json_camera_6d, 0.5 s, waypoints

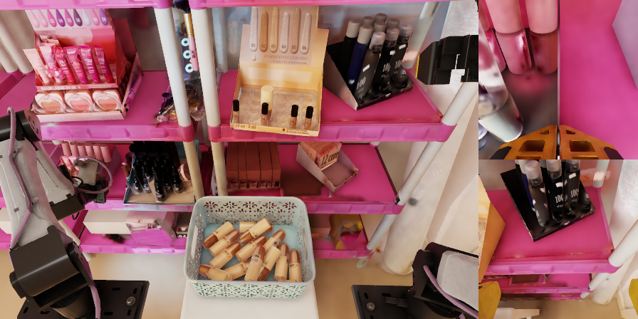R 355 -149 467, 4 -21 98, 100 1 -4, 94. L -447 81 953, 9 -20 98, 100 5 -8, 2. Camera 740, -3 -70 -71
{"right": {"position": [0.355, -0.149, 0.467], "rotation": [-0.001, -0.979, -0.206, 0.999, 0.006, -0.036], "gripper": 0.094}, "left": {"position": [-0.447, 0.081, 0.953], "rotation": [0.031, -0.978, -0.206, 0.996, 0.048, -0.080], "gripper": 0.002}}

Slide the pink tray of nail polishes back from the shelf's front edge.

{"right": {"position": [0.355, -0.149, 0.467], "rotation": [-0.002, -0.979, -0.206, 0.999, 0.006, -0.036], "gripper": 0.094}, "left": {"position": [-0.448, 0.089, 0.944], "rotation": [0.002, -0.984, -0.181, 0.999, 0.011, -0.047], "gripper": 0.000}}
